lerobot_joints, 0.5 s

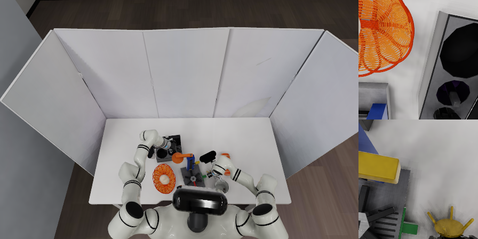R joints 38 109 -132 -86 31 83 36, 318 -134 22, 20 -1 -98, 44 -89 10, 14. L joints -55 -109 85 37 126 71 -292, 450 88 73, 14 -44 -89, 95 31 -1, 19. Camera -84 42 1311, 52 3 -85, 2 -100 -2
{"right_j1.pos": 38.1, "right_j2.pos": 108.7, "right_j3.pos": -131.8, "right_j4.pos": -86.5, "right_j5.pos": 30.6, "right_j6.pos": 82.8, "right_j7.pos": 36.1, "right_grip.pos": 22, "left_j1.pos": -54.5, "left_j2.pos": -109.3, "left_j3.pos": 84.6, "left_j4.pos": 36.6, "left_j5.pos": 126.0, "left_j6.pos": 70.5, "left_j7.pos": -291.8, "left_grip.pos": 31}

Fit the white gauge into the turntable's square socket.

{"right_j1.pos": 38.1, "right_j2.pos": 107.7, "right_j3.pos": -130.8, "right_j4.pos": -90.0, "right_j5.pos": 31.5, "right_j6.pos": 85.6, "right_j7.pos": 36.9, "right_grip.pos": 47, "left_j1.pos": -53.9, "left_j2.pos": -109.4, "left_j3.pos": 84.6, "left_j4.pos": 37.9, "left_j5.pos": 126.2, "left_j6.pos": 70.6, "left_j7.pos": -292.6, "left_grip.pos": 0}
